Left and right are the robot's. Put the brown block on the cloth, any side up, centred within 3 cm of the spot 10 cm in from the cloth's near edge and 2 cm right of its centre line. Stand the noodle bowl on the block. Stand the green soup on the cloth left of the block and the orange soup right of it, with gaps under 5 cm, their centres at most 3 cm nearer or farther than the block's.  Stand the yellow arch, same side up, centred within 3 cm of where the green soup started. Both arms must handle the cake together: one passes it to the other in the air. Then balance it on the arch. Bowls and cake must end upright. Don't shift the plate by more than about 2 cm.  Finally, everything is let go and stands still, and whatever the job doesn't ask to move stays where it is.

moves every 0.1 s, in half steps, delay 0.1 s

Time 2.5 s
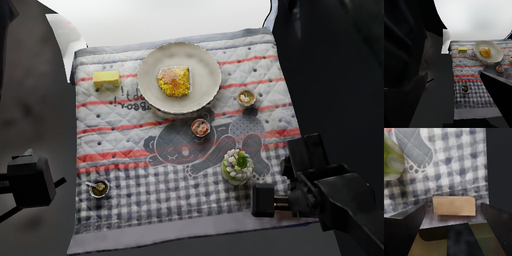C565 R551689295501598520600500495086 L432621297493565576600500510086

hold
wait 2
R502500500500500500468 L504518500496496500480
R500500500500500500468 L506538501492490499480
R500500500500500500482 L512570501484482498492
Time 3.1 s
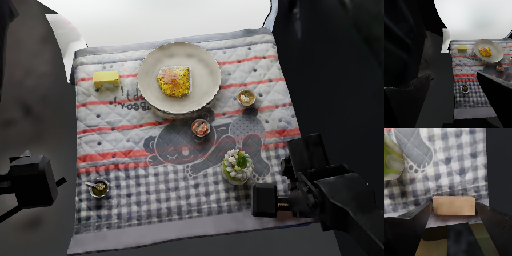C565 R551689295501598520600500496061 L433626297490568573599500514063

R500500500500500500494 L514592502480476496509
R500480500500500500494 L520614502477470493500
R500458500500500500494 L520622502475468493500
R498426502502500500504 L522626503473466491500
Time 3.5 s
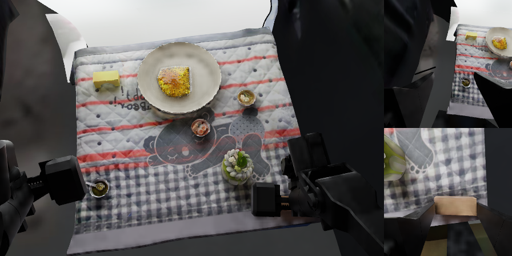C565 R551683295501598520600500496061 L437649297480579558594500534065

R496408500 L522626503473466489500
R475418505500508500500 L520616500477470489500
R453440508500512500500 L520604502481472490500
R419470517500522500500 L514580502485480492500
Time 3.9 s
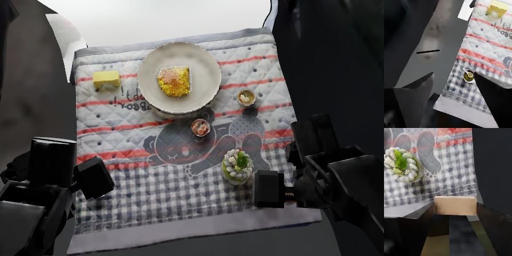C565 R546670296501598520600500491061 L440669297475588541586501551065

R397488520500526502500 L510556501489486493500
R385498522500530502500 L504526500495492495500
R383498522500532502500 L502510500
R384500524500530500500
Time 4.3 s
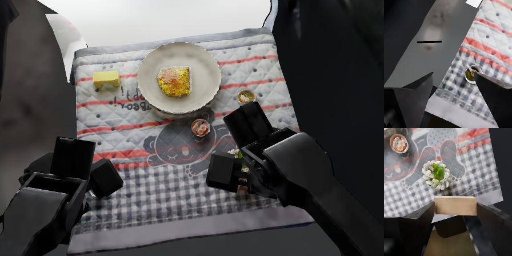C565 R524668301505598519596500472061 L442676297475590535582500557065

R388502523500528500500
R415524518500522500500
R440544513500516500500
R471570509500508500500
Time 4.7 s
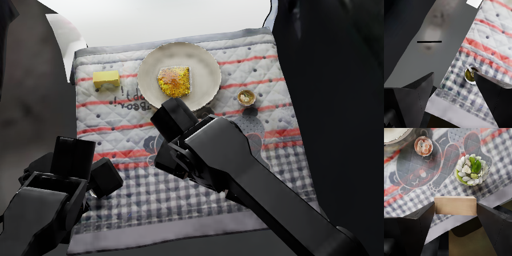C565 R507673304509598518590499457061 L442676297475590535582500557065

R488580503
R498566500
R500544500
R500528502
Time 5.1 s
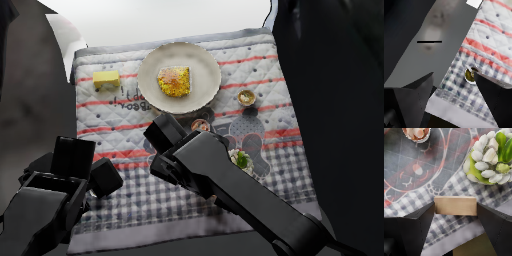C565 R505686305509598518590500455061 L442676297475590535582501557065

R500524500
R500514500
R500504502
hold
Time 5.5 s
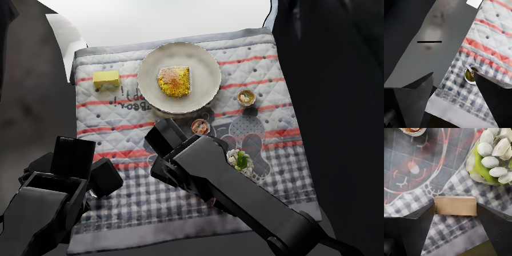C565 R505688305509598518590500455061 L442676297475590535582501557065

hold
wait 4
R500500500500500500522
R500500500500502500522 L500498500
R500480498500500500513
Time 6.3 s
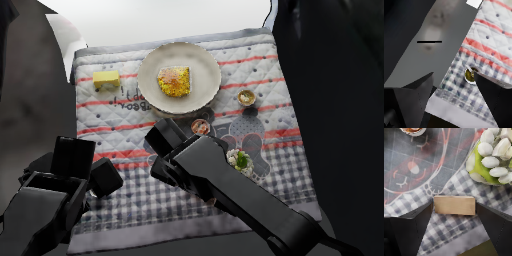C565 R505688305509598518590500455084 L442676297475590535582501557065

R500460496
R517440496502492500500
R531430496502486498500
R569440494506470497500
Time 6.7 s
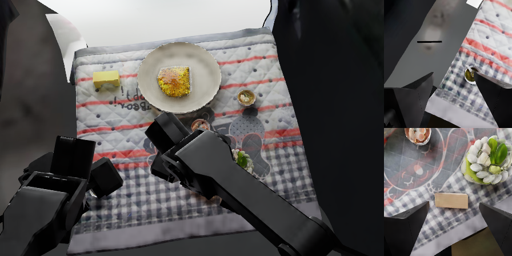C565 R508678304508598519592500460081 L442676297475590535582501557065

R597454494509458495500
R619466496511450495500 L516500502
R624468495511446495500 L534502504
R618472494512448497500 L551502508
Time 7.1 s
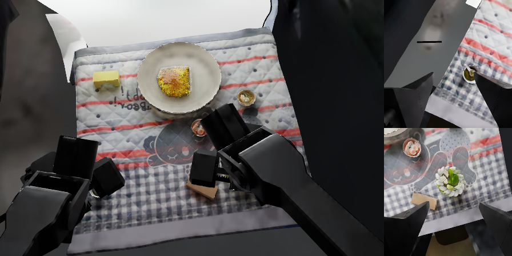C565 R530669303503596527600500491081 L445676298475590535583501556065

R609474495512452499500 L559504509
R581480496508464501500 L543518513502498500500
R557486497504474498500 L520534517
R525494497502488500500 L497548522
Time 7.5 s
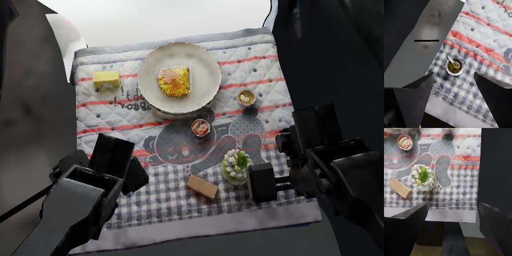C565 R547665303494594533598500518081 L453679300475590536582500558065

R508500497 L489552523
L488544517
L493530511
L497516506
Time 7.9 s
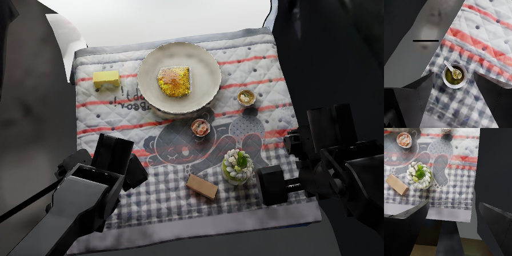C565 R548664303493594533598500519081 L451688304475590536582500558065

L498506502
hold
hold
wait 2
L500500500500502500465
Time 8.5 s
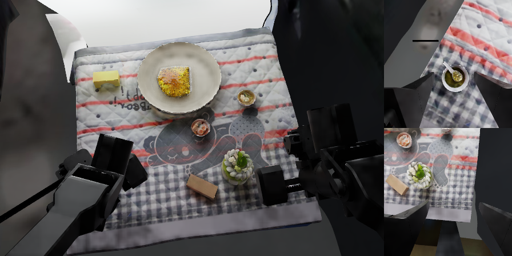C565 R548664303493594533598500519081 L451688304475590535582500558065

L500500500500500500465
L500500500500500500479
L502498500500500500495
L502482498500500500495
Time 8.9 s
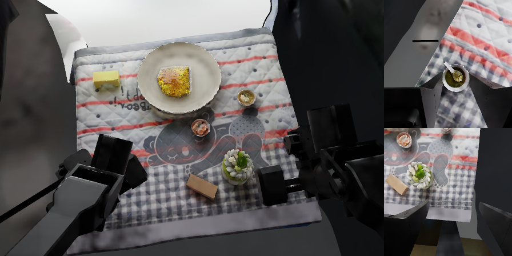C565 R548664303493594533598500519081 L451689304475590535582501557036

L502464500500502500495
L518460500500516500504
L536464500500532500500
L561478499500552500500
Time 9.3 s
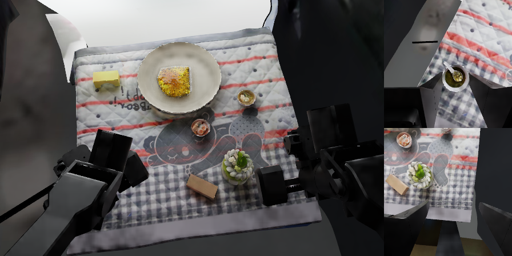C565 R548665303493594533598500519081 L454682304478590538588501548036

L573490497502564500500
L579498493502570502500
L581500494500572502500
L583498496500572502500
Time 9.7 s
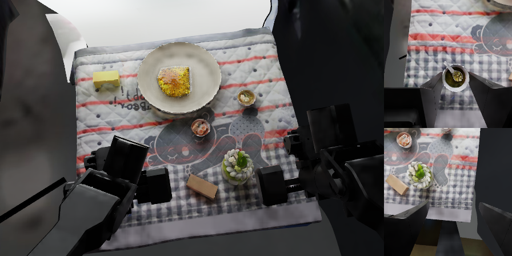C565 R548665303493594533598500519081 L472681303501590543600501497036

L583500496502572500500
L569512498502560500500
L555522498500548500500
L530526500500526500500
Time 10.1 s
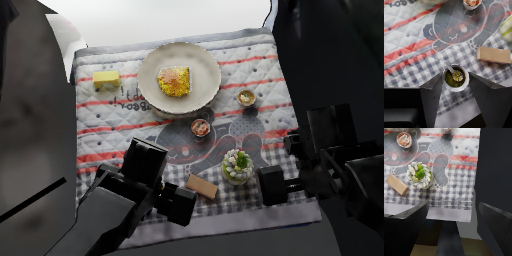C565 R548665303493594533598500519081 L484683302517590540592500462036

L514524500500512500500
L504522500
L502522498
L500514500
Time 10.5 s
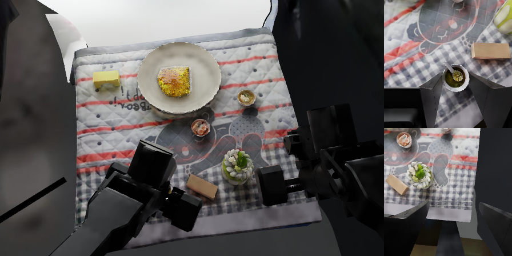C565 R548665303493594533598500519081 L485688302519590539590500457036

L498506498
hold
hold
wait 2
L502500500500500500540
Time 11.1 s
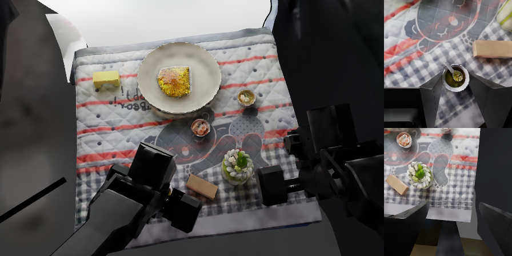C565 R548665303493594533598500519081 L485688302519590539590500457042

L502498500500500500540
L497480494500500500536
L495460489500500500514
L486442498502498500500
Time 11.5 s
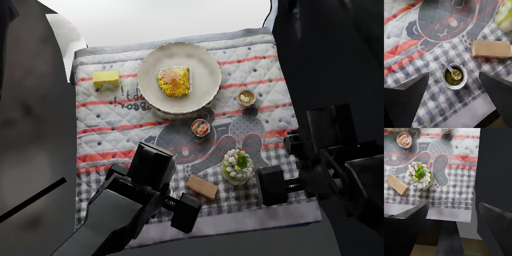C565 R548665303493594533598500519081 L485684301519590539590500457082

L479432508504494498500
L465448544506488497500
L455468575508482497500
L441484604513476495500
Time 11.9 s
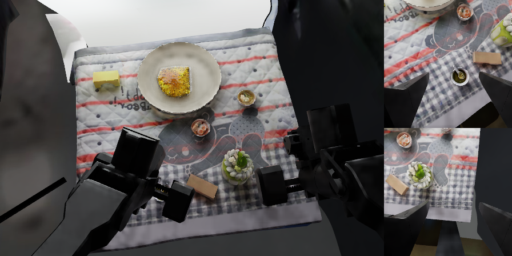C565 R548665303493594533598500519081 L478674309517588544594500465082

L438492615515474496500
L437496623515474496500
L437496623514474498500
L437494623514472498500
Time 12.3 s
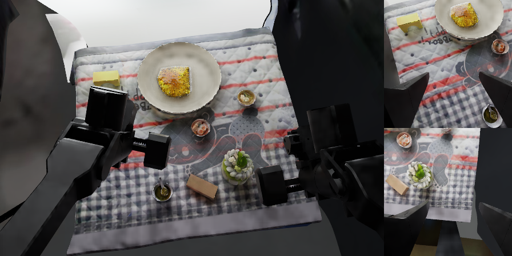C565 R548665303493594533598500519081 L466674333511583555598500481082

L437494623514472498500
L440502614514474500500
L441512606512476499500
L456516579510482499500
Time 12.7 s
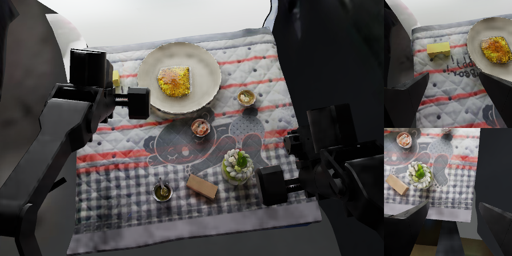C565 R548665303493594533598500519081 L454675356500577564600501499082

L467516556506488499500
L485510526502494500500
L495502509
hold
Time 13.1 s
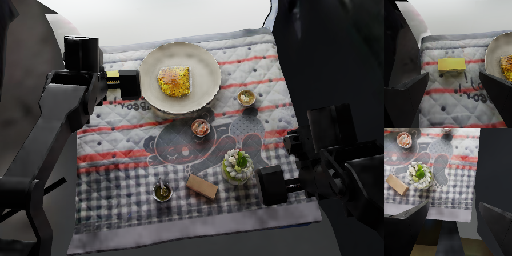C565 R548664303493594533598500519081 L450677363497575566600500505082

hold
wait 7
R485504504500496500500 L499514512
R471508511500492500500 L499528526
R447512520500486500500 L496540536
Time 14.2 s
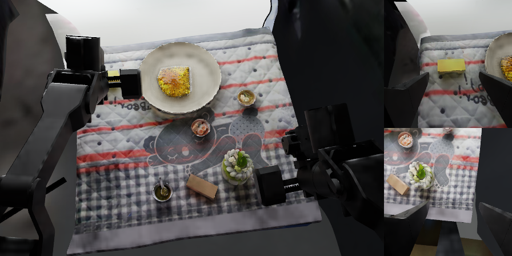C565 R545665303492594533598500522081 L450680365496575565600500505082

R430516526502482500500 L495546538500502500500
R422518529502480500500 L496536532
R422522527500480500500 L497528522
R439516523500484500500 L499512512
